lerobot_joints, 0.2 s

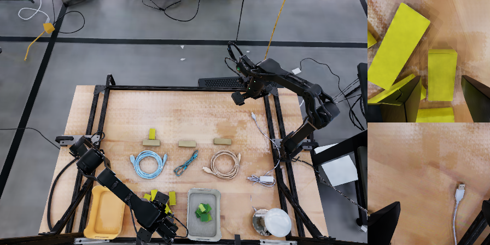R joints -51 93 73 -69 1 14, 227 -284 138, 1 0 -100, 44 -90 1, 80. L joints -38 132 102 -61 0 -15, -275 125 26, 0 2 -100, -92 38 0, 36. Camera -298 11 1043, 41 0 -91, 2 -100 1
{"right_j1.pos": -50.8, "right_j2.pos": 92.6, "right_j3.pos": 73.2, "right_j4.pos": -69.2, "right_j5.pos": 0.6, "right_j6.pos": 14.0, "right_grip.pos": 100, "left_j1.pos": -37.8, "left_j2.pos": 132.0, "left_j3.pos": 101.7, "left_j4.pos": -60.7, "left_j5.pos": 0.3, "left_j6.pos": -15.3, "left_grip.pos": 46}

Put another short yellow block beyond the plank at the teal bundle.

{"right_j1.pos": -50.8, "right_j2.pos": 92.6, "right_j3.pos": 73.2, "right_j4.pos": -69.2, "right_j5.pos": 0.6, "right_j6.pos": 14.0, "right_grip.pos": 100, "left_j1.pos": -38.0, "left_j2.pos": 132.7, "left_j3.pos": 100.9, "left_j4.pos": -59.1, "left_j5.pos": 0.2, "left_j6.pos": -15.2, "left_grip.pos": 46}
